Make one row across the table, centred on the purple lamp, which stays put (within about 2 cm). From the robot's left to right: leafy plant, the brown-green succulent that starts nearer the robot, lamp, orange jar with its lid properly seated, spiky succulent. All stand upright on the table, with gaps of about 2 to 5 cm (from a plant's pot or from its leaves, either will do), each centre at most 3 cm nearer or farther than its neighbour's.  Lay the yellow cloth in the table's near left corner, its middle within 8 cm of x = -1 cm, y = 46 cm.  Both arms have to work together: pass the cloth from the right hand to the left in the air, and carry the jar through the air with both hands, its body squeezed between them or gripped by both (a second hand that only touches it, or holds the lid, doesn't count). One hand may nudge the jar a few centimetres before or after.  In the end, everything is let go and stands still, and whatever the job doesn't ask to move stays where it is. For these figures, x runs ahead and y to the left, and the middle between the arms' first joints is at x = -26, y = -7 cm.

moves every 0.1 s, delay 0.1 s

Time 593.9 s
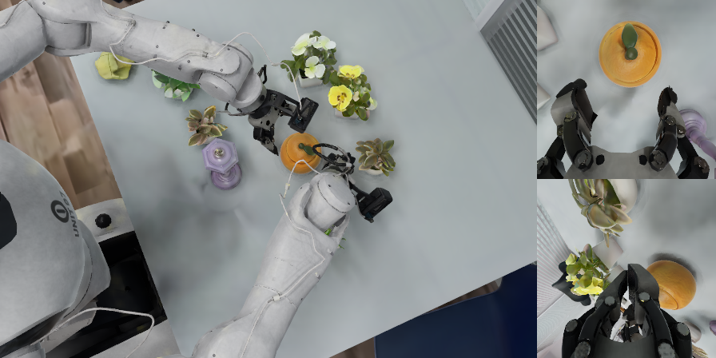C576 R542776328528576558441562447000e484705230 L511781345547585478455502411084e405707378

R499536497 L497530500
R499532498 L498527500
R500530498 L499525500
R498522499 L503518498
R497514500 L506512497
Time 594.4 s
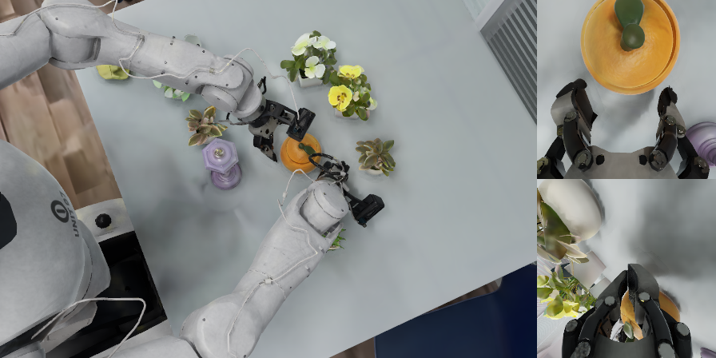C576 R542791328528576558441562447000e479710239 L511794345547585478455502411084e407711374

R495506504 L509505495
R492503505 L511502495
R491501506 L511500494
R491500507 L510500493e508504489
R490500508 L508498493e505504491
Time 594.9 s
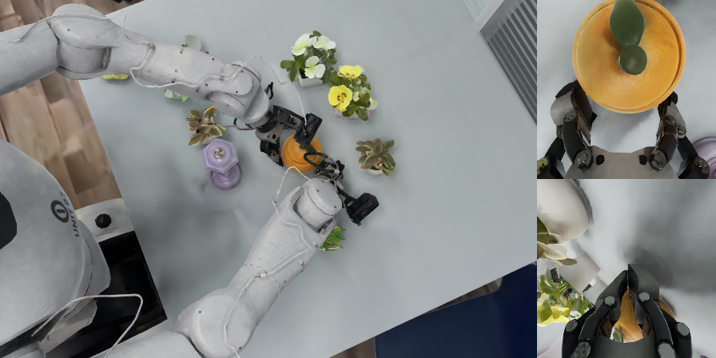C576 R540794329530577556441561447000e477712241 L515797343546586478455502411086e411712369

R487499510 L506497492
R486493510502498502500 L504491493
R486487510502498503500e503503490 L504485493
R488480510502498503500e505501488 L505476493
R490474511503498502500 L507469493
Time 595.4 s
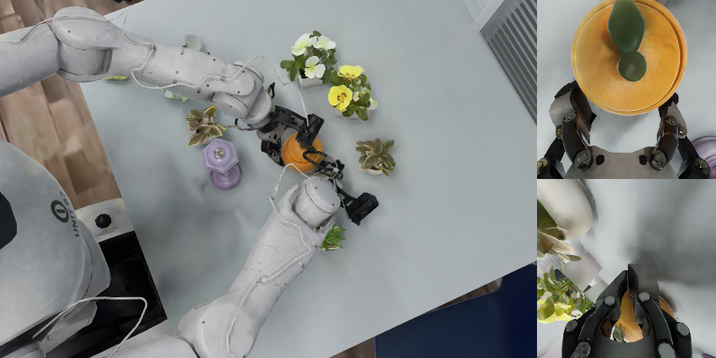C576 R539791329531578555441561447000e478712238 L515796343545587480455502411087e412712368

R490482510502497501500 L507476492
R491491510502498501500 L508486492
R489498509502498502500 L506492491
R489498509502498502500 L506492491
R489498509502498502500 L506492491
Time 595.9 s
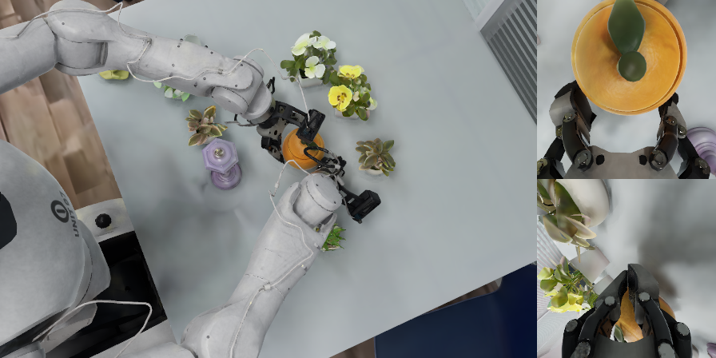C576 R540786330531577555441561448000e480711235 L515791344545587480456502410087e411711370

R489498509502497502500 L506492491
R489498509502497502500 L506492491
R489498509501498502500 L506492491
R489498509501498502500 L506492492
R489498509502497502500 L506493492
R489498510502497502500 L506493492
R489498510502497501500 L506493492
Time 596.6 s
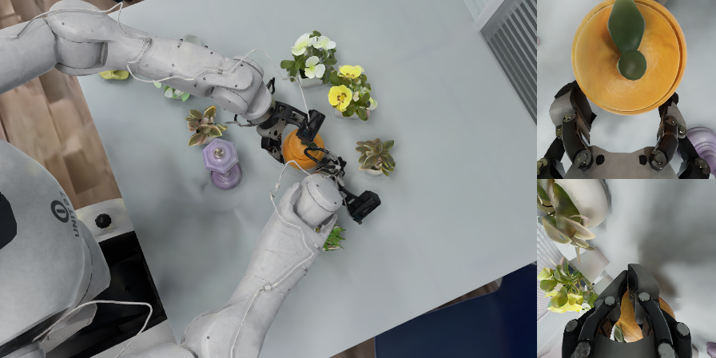C576 R540787329531577556441561448000e480711235 L515791343545587480455502411087e411711370

R489498510 L506493492
R489498510 L506493492
R489492506501495502500 L506486487499498499500
R489485503501493502500 L506480481499495499500
R491477498502490502500 L507472474498493497500
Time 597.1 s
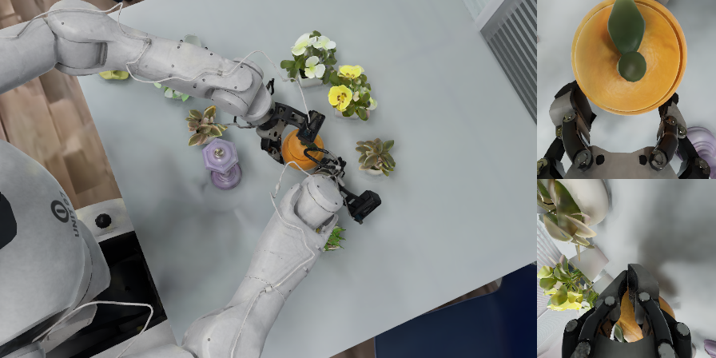C576 R540785329529577556442561446000e481710233 L515789342545588482458502409087e411711370

R489474496502488502500 L505468471497492497500
R486476492501489501500 L503469468498494497500
R484478489501491501500 L501471467498496497500
R480481486501493502500 L498473465498497497500
R478482484502493502500 L496474465498498497500
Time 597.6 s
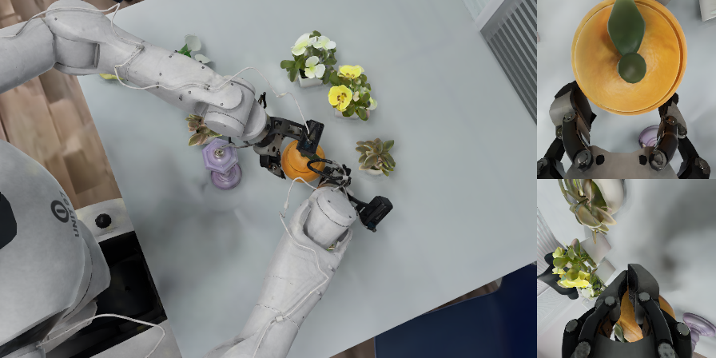C576 R539774321523577559449561439000e486706220 L513779331547587487471502404087e410711371

R477483484502493502500 L495476465499498497500
R476485483501494503500 L495477465499498497500
R474487482501495503500 L493480465e502507491
R473488482501495502500 L492482466499500498500e502508491
R471491481501496502500 L489485465
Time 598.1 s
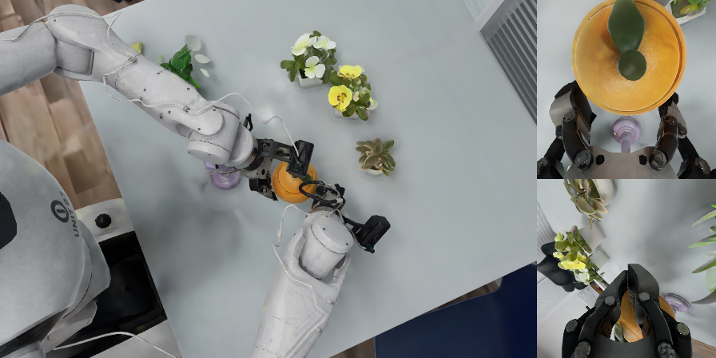C576 R534767308519577560453561437000e486703203 L507772317548587490476502403087e410713369

R469493481502497503500 L488487466499501498500
R467499481502497503500 L486492467499502498500
R466502482501497503500 L486496468499502497500
R465509484501496503500 L485502469499501498500
R465513486502496503500 L485507471
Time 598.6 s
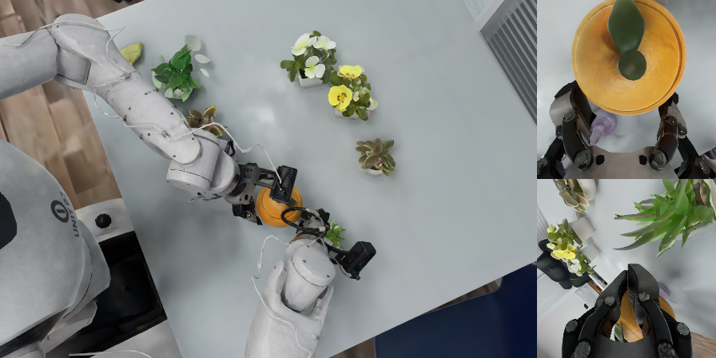C576 R526766295520577561453562437000e483702188 L499770304548587490477502403087e409717366

R464519488501496503500 L484512474
R465521490501496503500 L485514476e491517488
R465523495501496503500 L485516480e487518489
R464524498501496504500 L484518483498500498500
R464524506501496504500 L484518491
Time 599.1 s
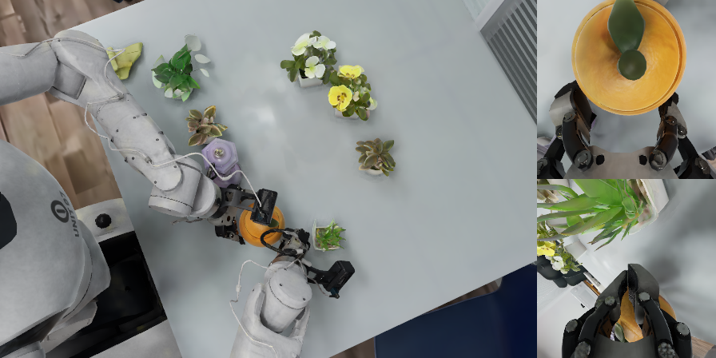C576 R516775287519577561454562436000e479703180 L489780295548587490477502403087e405723362

R464525512501497503500 L484518498
R472515513502497503500 L493509500
R473513513502497503500 L495507501
R475513516502497503500 L497506504499501497500
R472515516501496503500 L494508504e484507500
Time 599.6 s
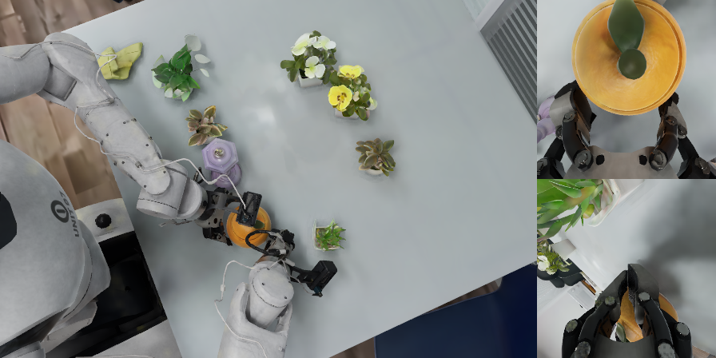C576 R509784289519577561454562436000e477707182 L482789297548587490477502403087e398726363

R478509513501497503500 L499502500e490506498
R481508511501497503500 L502501498
R483508510501497503500 L505501498
R482509510501497503500e496510505 L504502498
R483507510502497503500e496510504 L504501498
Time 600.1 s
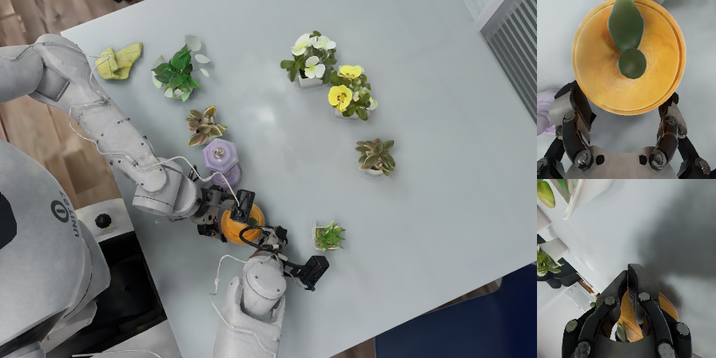C576 R506789291518577561454561435000e477710185 L479795299548587490477502403087e393728363

R483505509502497503500 L505499498
R484505509502497503500 L506498497
R484505509502497503500 L506499497
R484506508501497503500 L506500497
R484506508501497503500 L506499497
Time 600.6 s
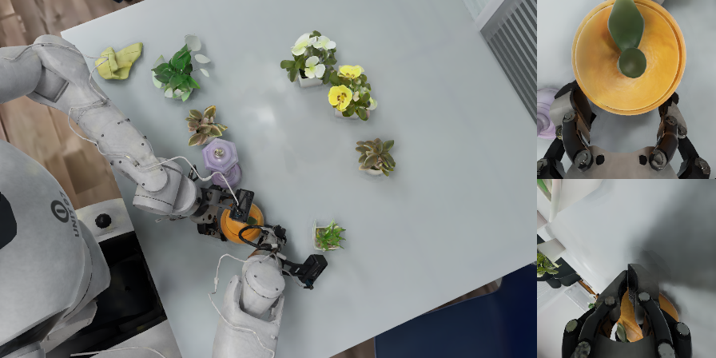C576 R506792292518577561454562436000e476713186 L478797300548587490477502403087e392729363

R483504508501497503500 L505498496
R482503507501497503500 L504497496
R481503506501497503500 L504497496
R481503506501497503500 L504497496
R481503506501497504500 L504497496
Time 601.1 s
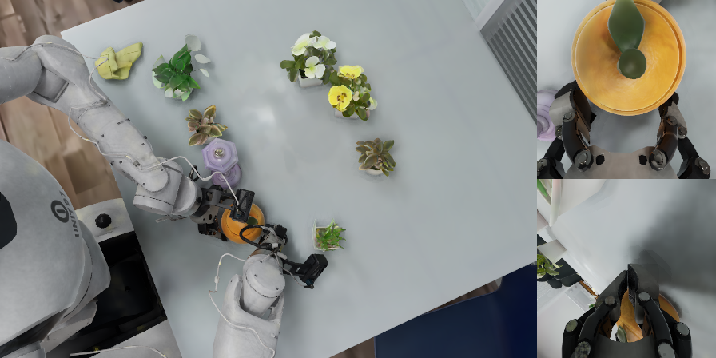C576 R506793293519577561454562436000e476713186 L479797300549587490477502403087e392729363

R481503506501497504500 L504497496
R481503506501497504500 L504497496
R481503506500497504500 L504497496
R481503506500497504500 L504497496
R481503506501496503500 L504497496
R481503506501496503500 L504497496
R481503506501497504500 L504497496
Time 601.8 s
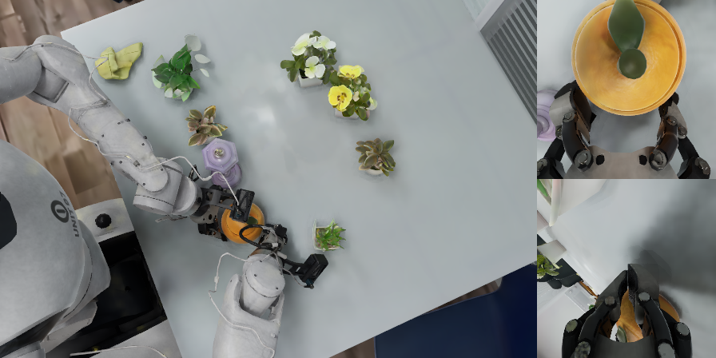C576 R506793293519577561455562436000e476713186 L479797300549587490477502403087e391729363

R481503506501497504500 L504497496
R491503503501497504500 L501497498
R500503500501497504500 L499497500
R505499497500497503500 L495493501
R511494493 L492489501
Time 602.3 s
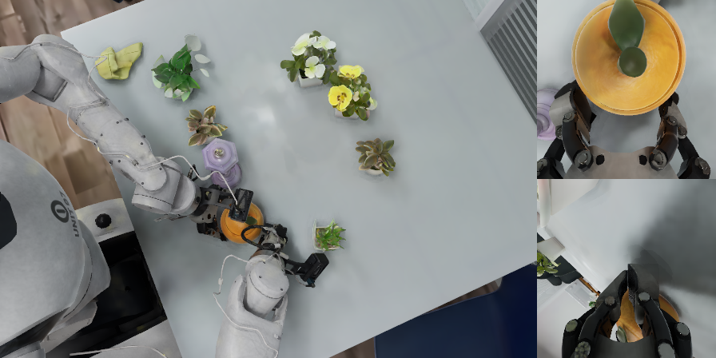C576 R506793293515576563454562436000e476713187 L478797300549586489476501403087e391729363

R516473487 L493471497
R517455483 L496453493500499500500
R516461488501499496540 L507450489500501500500
R513479491501496493540e497492488 L512460490500504501500e519495496
R508489491500495494540 L515464490500505501500e520495494
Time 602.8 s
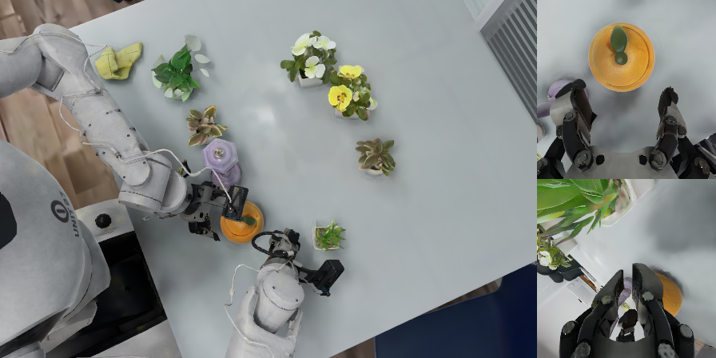C576 R512780288515576563457563435020e477706180 L477780297548587489475501403086e394725367

R506493493500497497540 L510476493
R504496495500496495537 L511475496500502500500
R504498496501493492522 L511471498501503502500
R503498495501492491508 L517463498500504500500
R503500495500495494500 L511475498500503500500
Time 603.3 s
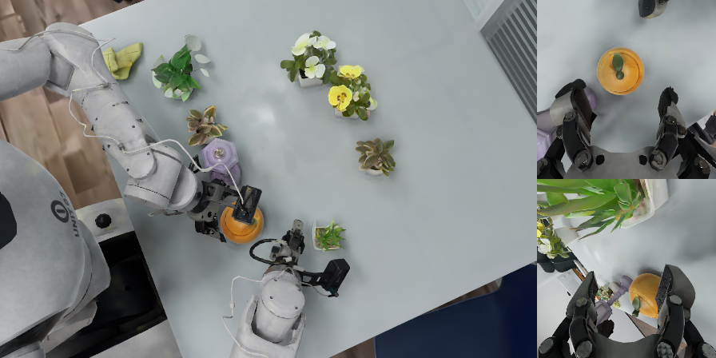C576 R514777286517573566469567433077e476704177 L481768295546588487470501404086e402722366

R503499496500495495500 L510477504500501498500e513481511
R504499496500494493500 L510472509499501497500e511477515
R506499494500493491500 L515465515500500495500
R504500495500495494500 L510477509
R504500495500495494500 L508480513499500497500
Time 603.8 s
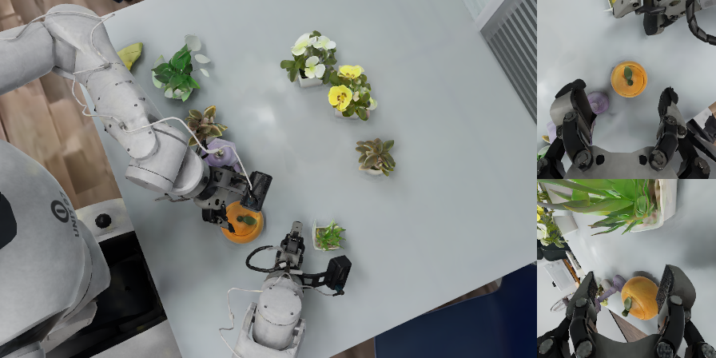C576 R515776285518570569488571431078e476702175 L488752298549586485468502405086e408713371

R505500494501494492500 L507478520498500497500e496481519
R506500493501493492500 L511473526498499496500e495477522
R504501494500495495500 L508481518500499497500
R505501495500496494500 L504489521500498497500
R505501494500494492500 L501493529500496497500
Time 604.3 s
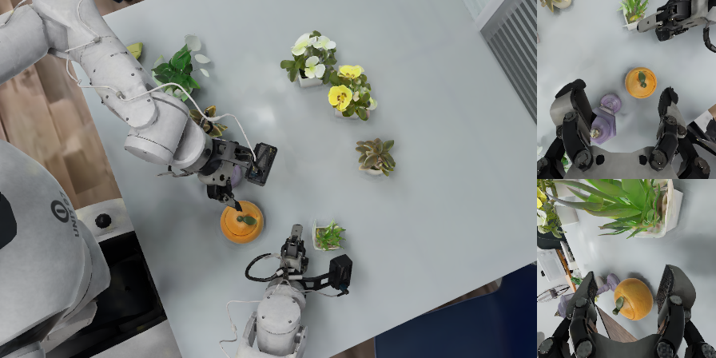C576 R517775283519566572504573432078e475701174 L492742307554583483469501405086e406706378

R505501493500493491500 L501493537500494497500
R505501494500495494500 L499495522499497498500e487489513
R505501494500495495500 L499498523499497499500e484490513
R506501494500494492500 L498500531500496498500
R506501493500493491500 L498501537500495497500
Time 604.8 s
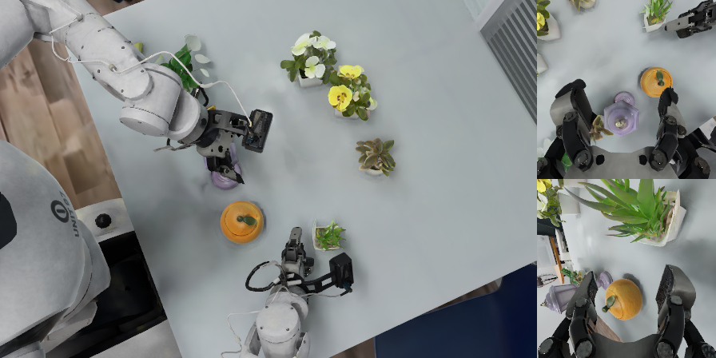C576 R518775282519563575520573434078e475700173 L492739320558580486474502403086e398703384

R504501494500495495500 L496502524500497499500
R506501494500496494500 L497502524499497499500
R506501494500494492500 L497501530499496498500
R506502493500493492500 L497502538500495498500
R505501494500496494500e497503497 L498502525499497499500
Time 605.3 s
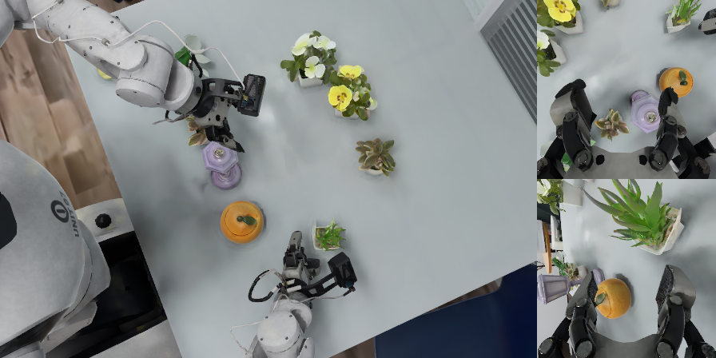C576 R520774281518559579537570439078e475700172 L491739336562578490481502402086e386701389

R505501494500496494500e496503497 L498502526499496499500
R504501494500494493500 L497502531499496498500
R506502493500493492500 L497502538500495498500e476498503
R505502494500495494500 L497502526500496499500e484501501
R505502494499496494500 L498502526499496498500
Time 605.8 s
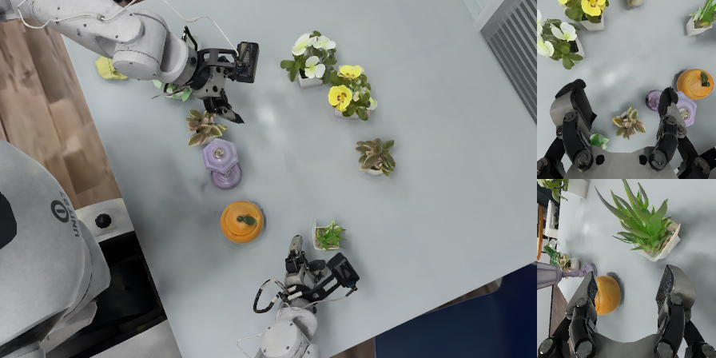C576 R522774279517555582554564446078e474700172 L490740353566575494488502401086e375698391

R505500495500494492500 L498502532499496498500
R507500493501493491500 L497503540500494498500
R506502494500496494500 L498502526500496499500
R506502493500494492500 L497503525499497499500
R506500494501490489500 L498501527499497498500
